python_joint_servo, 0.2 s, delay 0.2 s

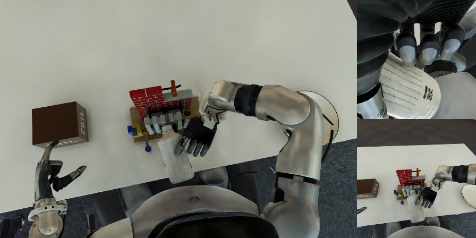R joints -85 -33 105 9 99 58 40, 159 18 131, -74 66 11, 9 -6 99, 58, tips -11 -58 140, -12 -131 137, 3 -76 82, 19 -75 79, 34 -83 75. L joints 70 72 6 -20 -27 -23 35, 176 291 128, 59 -58 -56, 76 64 14, 79, tips -18 52 135, -18 147 127, 1 81 78, 15 83 79, 31 83 74. Camera 83 26 718, 28 -2 -96, -8 -100 0
right.servo_j([-1.492, -0.574, 1.840, 0.165, 1.736, 1.013, 0.691])
right.gripper.move(0.058)
right.move_thumb(-0.011, -0.058, 0.140)
right.move_index(-0.012, -0.131, 0.137)
right.move_middle(0.003, -0.076, 0.082)
right.move_ring(0.019, -0.075, 0.079)
right.move_little(0.034, -0.083, 0.075)
left.servo_j([1.225, 1.262, 0.106, -0.348, -0.472, -0.404, 0.619])
left.gripper.move(0.079)
left.move_thumb(-0.018, 0.052, 0.135)
left.move_index(-0.018, 0.147, 0.127)
left.move_middle(0.001, 0.081, 0.078)
left.move_ring(0.015, 0.083, 0.079)
left.move_little(0.031, 0.083, 0.074)

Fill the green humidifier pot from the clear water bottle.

right.servo_j([-1.487, -0.676, 1.803, 0.004, 1.731, 0.910, 0.485])
right.gripper.move(0.044)
left.servo_j([1.139, 1.227, 0.039, -0.149, -0.398, -0.597, 0.468])
left.gripper.move(0.083)
